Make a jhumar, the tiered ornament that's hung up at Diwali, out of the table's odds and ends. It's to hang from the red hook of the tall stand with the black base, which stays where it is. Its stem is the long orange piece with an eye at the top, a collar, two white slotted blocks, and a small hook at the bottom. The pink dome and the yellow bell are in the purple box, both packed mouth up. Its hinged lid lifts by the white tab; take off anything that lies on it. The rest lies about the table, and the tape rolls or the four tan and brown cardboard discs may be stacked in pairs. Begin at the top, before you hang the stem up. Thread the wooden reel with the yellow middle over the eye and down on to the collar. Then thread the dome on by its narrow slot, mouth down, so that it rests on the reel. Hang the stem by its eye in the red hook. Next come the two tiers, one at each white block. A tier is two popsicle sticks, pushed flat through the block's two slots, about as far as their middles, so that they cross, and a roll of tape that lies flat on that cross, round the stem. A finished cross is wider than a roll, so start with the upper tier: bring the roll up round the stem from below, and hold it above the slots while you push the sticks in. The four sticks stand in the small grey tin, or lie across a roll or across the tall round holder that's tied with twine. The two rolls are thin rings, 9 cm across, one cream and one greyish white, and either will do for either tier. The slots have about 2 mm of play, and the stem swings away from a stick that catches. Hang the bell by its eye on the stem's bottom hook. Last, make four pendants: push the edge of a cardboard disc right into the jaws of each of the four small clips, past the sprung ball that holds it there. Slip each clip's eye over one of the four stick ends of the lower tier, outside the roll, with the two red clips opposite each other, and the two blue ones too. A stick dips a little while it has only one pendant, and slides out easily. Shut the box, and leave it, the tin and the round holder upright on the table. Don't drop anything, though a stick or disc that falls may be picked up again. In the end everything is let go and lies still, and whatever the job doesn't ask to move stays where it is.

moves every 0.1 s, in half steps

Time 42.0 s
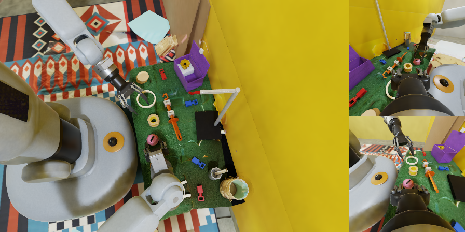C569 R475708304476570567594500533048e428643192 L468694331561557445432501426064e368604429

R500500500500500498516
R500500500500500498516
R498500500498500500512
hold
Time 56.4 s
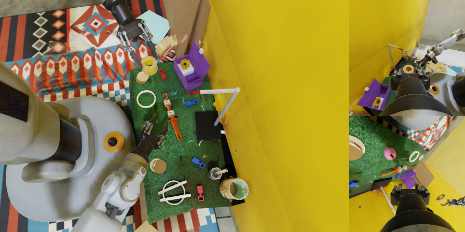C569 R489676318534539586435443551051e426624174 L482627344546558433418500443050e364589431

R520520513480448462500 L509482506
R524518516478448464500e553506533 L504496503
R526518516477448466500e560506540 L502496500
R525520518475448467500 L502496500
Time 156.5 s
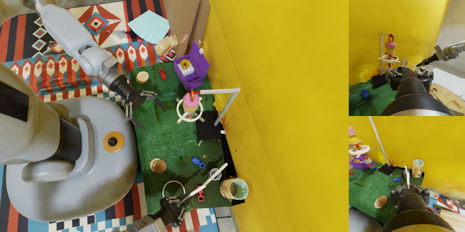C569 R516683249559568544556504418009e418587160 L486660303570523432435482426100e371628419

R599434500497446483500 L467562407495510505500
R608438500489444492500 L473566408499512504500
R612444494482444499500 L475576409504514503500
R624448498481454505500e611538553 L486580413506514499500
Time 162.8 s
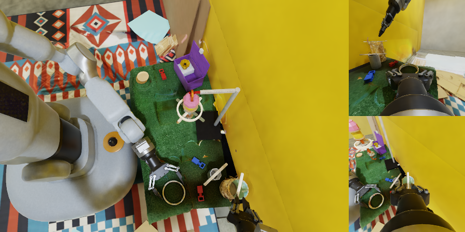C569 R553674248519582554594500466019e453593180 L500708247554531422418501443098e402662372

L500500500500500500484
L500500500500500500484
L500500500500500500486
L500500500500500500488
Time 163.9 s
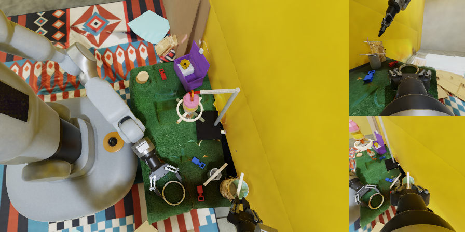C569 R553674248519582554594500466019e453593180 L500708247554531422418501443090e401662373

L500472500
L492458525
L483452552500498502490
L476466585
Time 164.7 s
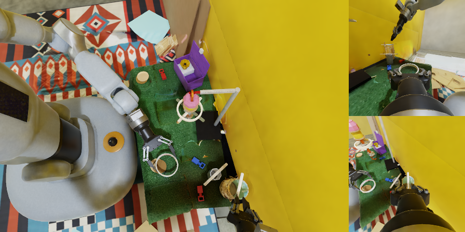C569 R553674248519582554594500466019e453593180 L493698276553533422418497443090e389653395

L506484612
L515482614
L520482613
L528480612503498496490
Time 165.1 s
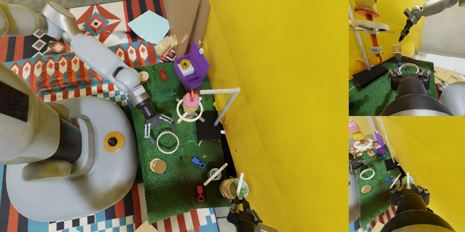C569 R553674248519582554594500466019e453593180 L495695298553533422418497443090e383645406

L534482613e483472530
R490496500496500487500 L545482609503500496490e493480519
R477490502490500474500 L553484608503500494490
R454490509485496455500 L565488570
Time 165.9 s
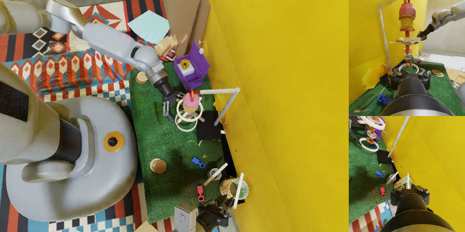C569 R542670249568563539573437473019e428591164 L514686315554529421417501444090e390643407

R415544524481492444500 L507434493486500489490e487512492
R416556518481494444500 L503422505486498489490
R414568516483494446500 L500422502486500489490
R418584515482496448500 L494428497485500491490
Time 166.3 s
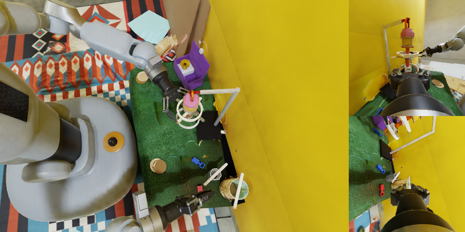C569 R530675252589529535536408486019e426598164 L514672314556517419418501443090e388644406

R423596511480496448500 L491440492484500497490
R437604512480496450500e522628552 L488460488488500502490
R452606510482498452500e508640564 L488478488491500505490e487510492
R489570506490502476500 L491492492e491510492
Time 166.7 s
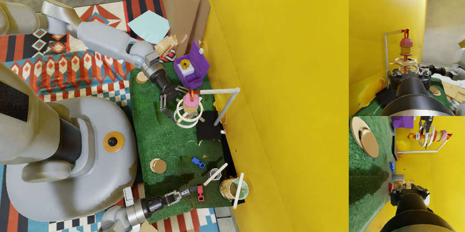C569 R520690256593500536501400498019e431619174 L512665312556511418418496443090e385645406

R517538507494502497500 L496494497
R524500500
R510498500
hold
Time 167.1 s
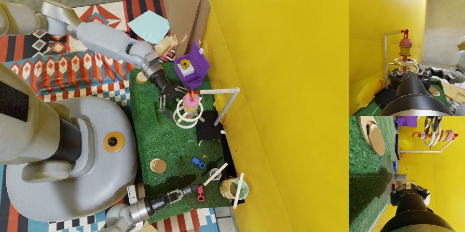C569 R523692256594499535499400500019e432623177 L512665312556511418418495443090e385645406

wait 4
R513506506
R523508510
R524502512
R521500508
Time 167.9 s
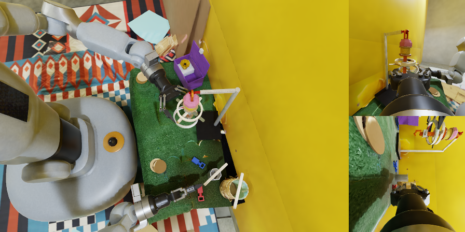C569 R526694258594500535500400500019e434624178 L512664312556511418418495443090e385645406

R515500505
R512500504
R512500504
R513498506
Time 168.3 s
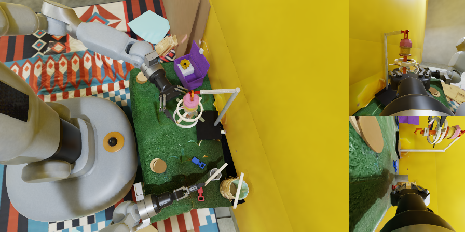C569 R528694258594500535500400500019e435625179 L512664312556511418418495443090e385645406

R515498505
R515498505
R510498504
R504498503
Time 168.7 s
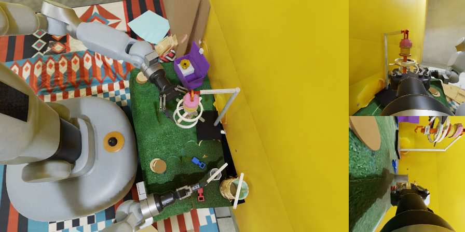C569 R531694259594500535500400500019e436625180 L512664312556511418418495443090e385645406

hold
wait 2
R502500500500500500495
R500500500500500500495
R500498500500500500492
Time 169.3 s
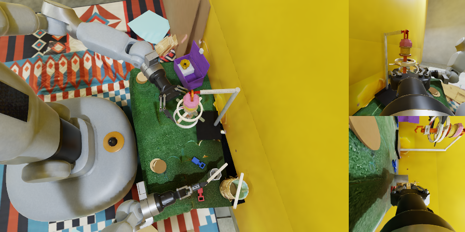C569 R531694259594500535500400500015e436625180 L512664312556511418418495443090e385645406

R500498500500500500493
R500500500500500500494
R500500500500500500495
R500500500500500500495
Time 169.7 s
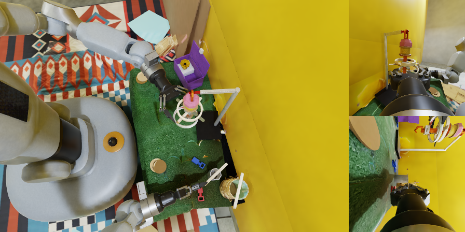C569 R531694259594500535500400500003e436625180 L512664312556511418418495443090e385645406

hold
hold
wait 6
R500486500
R500474500
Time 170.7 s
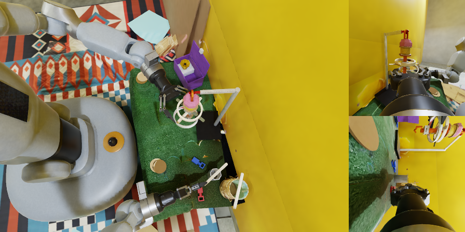C569 R531692259594500535500400500001e436624179 L512664312556511418418495443090e385645406

R487450508493494493500
R473436518486490486500
R443448535472484473500
R418462553460476463500
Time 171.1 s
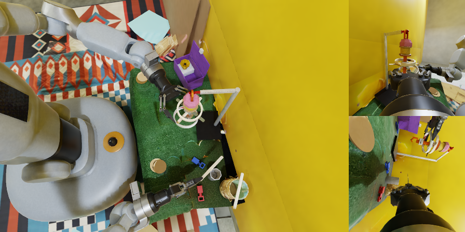C569 R523681265589492544483403515001e434619175 L512664312556511418418495443090e385645406

R405474557465472482500e476474472
R406472553471472501500e447460453
R407470549496488513500
R404474551519500521500
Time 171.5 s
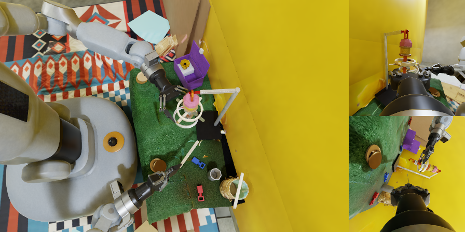C569 R504676276582499557481405525001e424617170 L512664312556511418418495443090e385645406

R395488557536510526500
R398496554546520526500e361608521
R437504552537518522500e389600536
R480508547520512515500
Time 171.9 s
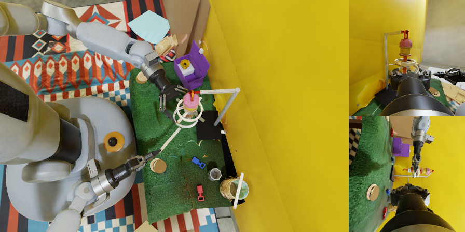C569 R489676288587499549498400502001e405633173 L512664312556511418418495443090e385645406

R512496535510506504500
R516494527
R512498512e486514510
R505496505e483508505
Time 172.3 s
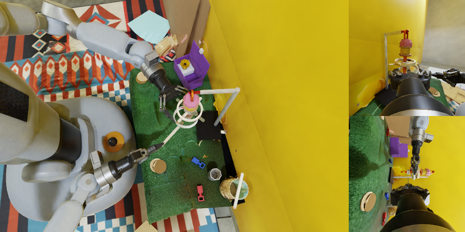C569 R491675293588498547498400499001e403638177 L512664312556511418418495443090e385645406

R501502496
hold
hold
hold
R503500509498498498500
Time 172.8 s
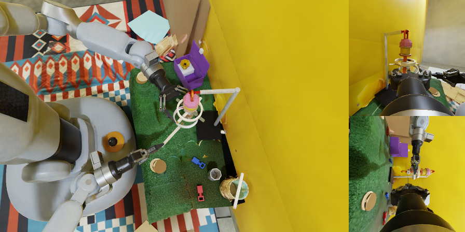C569 R491675293588498547498400499001e401639178 L512664312556511418418495443090e385645406

R505500517
R509498518e477520514
R508498513e467522517
R512502504
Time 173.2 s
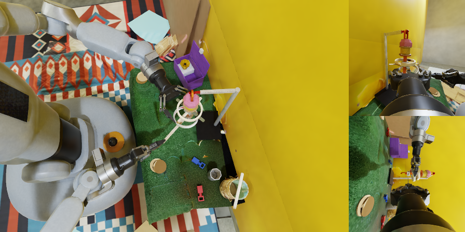C569 R492675296588498548498400499001e398642180 L512664312556511418418495443090e385645406

R511502506
R511498510e473518516
R510496512e464520518
R508500501
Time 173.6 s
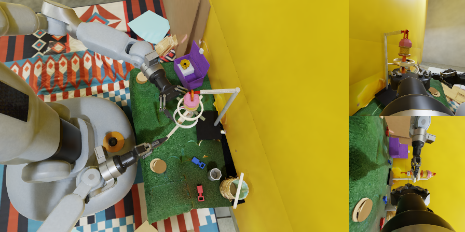C569 R494675298588498548498400499001e394645183 L512664312556511418418495443090e385645406

R504498499
R502496500e470508511
R502494502e461512514
R502496498
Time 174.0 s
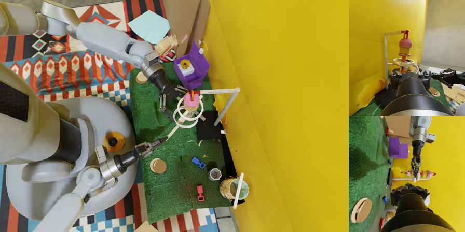C569 R495674298588498548498400500001e389647185 L512664312556511418418495443090e385645406

R502494500
R502492502e471508513
R504492503e465512516
R504500499
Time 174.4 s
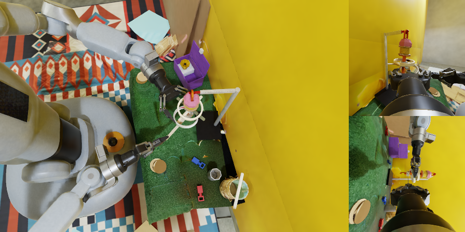C569 R495674299588498548498400499001e385649188 L512664312556511418418495443090e385645406

R506504503
R505504505e479512519
R505502505e472514522
R504504499
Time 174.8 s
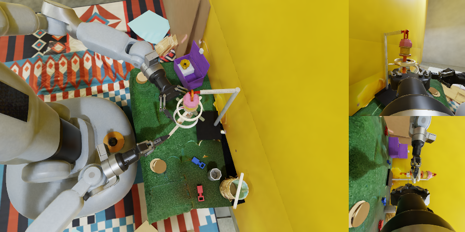C569 R496674300588497548497400499001e382650190 L512664312556511418418495443090e385645406

R502502498
hold
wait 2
R500500502498500502500 L500500498
R500496502497500504500 L499500496
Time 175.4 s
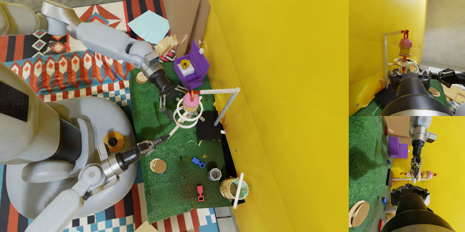C569 R496674300588498548498400500001e381651191 L512664312556511418418495443090e385645406

R503496505 L499500496
R507498507e480512521 L498502498
R512500512e477518531
R514502511
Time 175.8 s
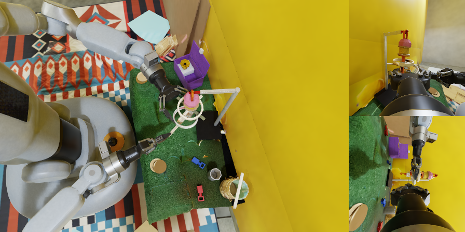C569 R498673302588499548499400500001e379653195 L511664312556511418418495443090e385645406

R519502517
R522502524500500498500
R522502526e500524538
R519502521e494520536
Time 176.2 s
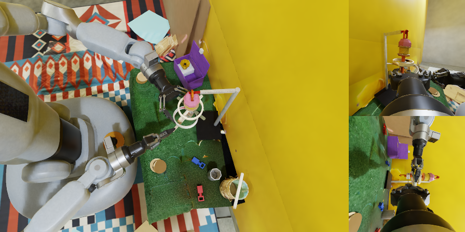C569 R501673306588498548498400500001e380656200 L511664312556511418418495443090e385645406

R516502513
R509502506
R507502507
R509502510
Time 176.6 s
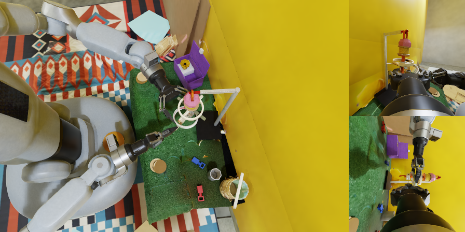C569 R504673308588498548498400500001e380658203 L511664312556511418418495443090e385645406

R508502512
R508502512e497510520
R508502512e494510521
R507502505
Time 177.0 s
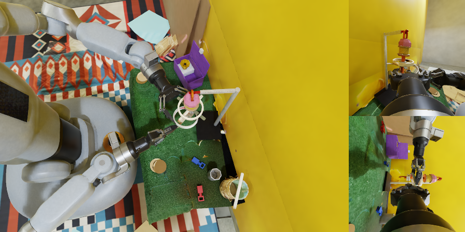C569 R505673310588498548498400500001e380660206 L511664312556511418418495443090e385645406

R504502503
hold
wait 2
R505502505
R509502508
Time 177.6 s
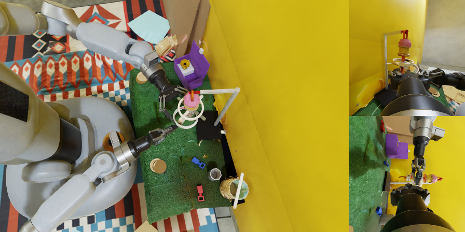C569 R506673311588498548498400500001e381660207 L511664312556511418418495443090e385645406

R507500509
R506502511
R506502511
R506502511
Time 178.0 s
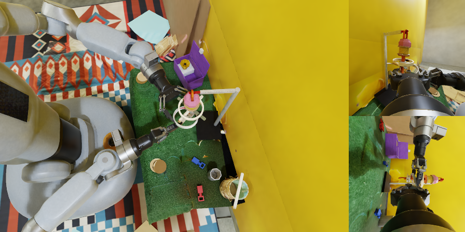C569 R508673312588498548498400500001e382661209 L511664312556511418418495443090e385645406

R503502507
R499502504
Re493502507
Re493502507
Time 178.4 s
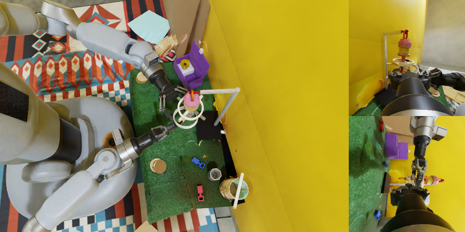C569 R508673313588498548498400500001e382662209 L511665312556511418418495443090e385645406

hold
hold
hold
R500500500502500500517
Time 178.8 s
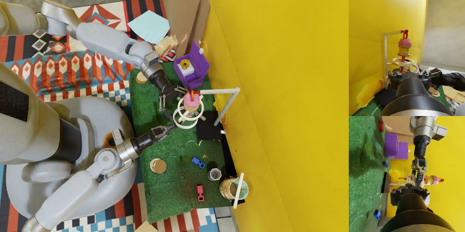C569 R508674313588498548498400500002e382662210 L511665312556511418418495443090e385645406

R500500500502500500517
R502496500500500498513
R502492500
R502494500
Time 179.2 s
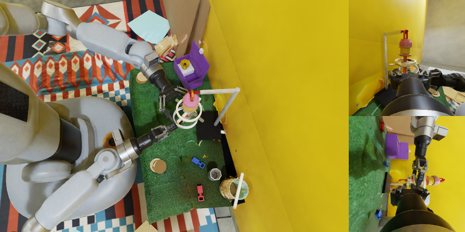C569 R508674313588498548498400500017e382662210 L511665312556511418418495443090e385645406

R502496500
hold
hold
hold
R487500494
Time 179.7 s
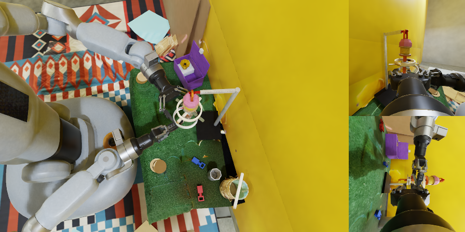C569 R508674313588498548498400500017e381661209 L511665312556511418418495443090e385645406

R476500488
R472504459500506502500
R477506433500512502500
R509510410500518502500
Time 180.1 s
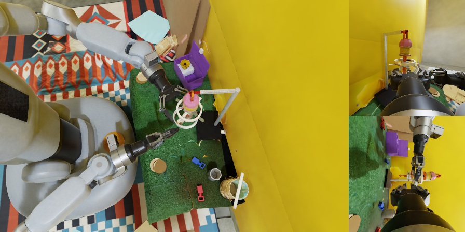C569 R504674304590498543498400499017e376659206 L511665312556511418418495443090e385645406

R539514399500522502500
R557510392500526500500e480502513
R557512392500526500500e480506521
R555514392500528502500
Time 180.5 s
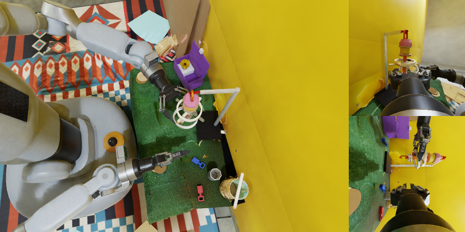C569 R515676282596498526498400499017e373659207 L511665312556511418418495443090e385645406

R557514392500528502500
R556512394500526502500
R558510394500526500500
R559510392500526500500e509516532
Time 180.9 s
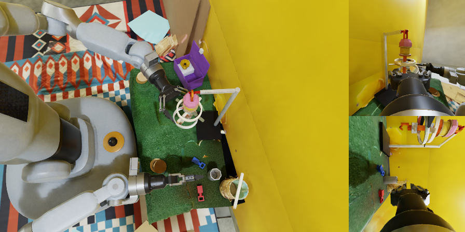C569 R526678261600499508499400500017e375660210 L511665312556511418418495443090e385645406

R556510394500526502500e512518535
R559510400502526502500
R565508412502522500500
R557504449500512500500
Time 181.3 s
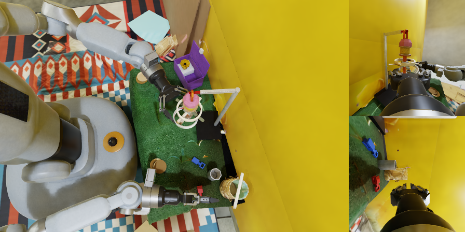C569 R538680243600499493499400499017e380663216 L511665312556511418418495443090e385645406

R546502477
R525502496
R508502499
hold
